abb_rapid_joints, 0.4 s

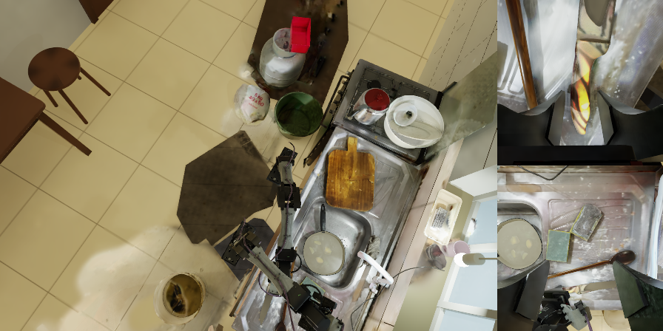R joints -16 98 99 -51 -11 -12, 420 -330 277, 66 0 -75, 0 -100 0, 86. L joints -64 140 109 -32 5 8, 233 -260 23, 13 -44 -89, -95 -30 1, 44. Camera 111 -330 1638, -16 28 -95, 87 49 0
T_ROB_R: MoveAbsJ [-16.4,98.1,98.6,-50.5,-10.5,-12.4], vmax, fine, tool0;
T_ROB_R: g_MoveTo 86.2;
T_ROB_L: MoveAbsJ [-63.6,139.8,108.8,-31.7,4.7,7.6], vmax, fine, tool0;
T_ROB_L: g_MoveTo 43.7;

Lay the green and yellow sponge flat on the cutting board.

T_ROB_R: g_MoveTo 86.9;
T_ROB_L: MoveAbsJ [-62.9,130.3,104.8,-37.1,2.9,5.3], vmax, fine, tool0;
T_ROB_L: g_MoveTo 43.4;
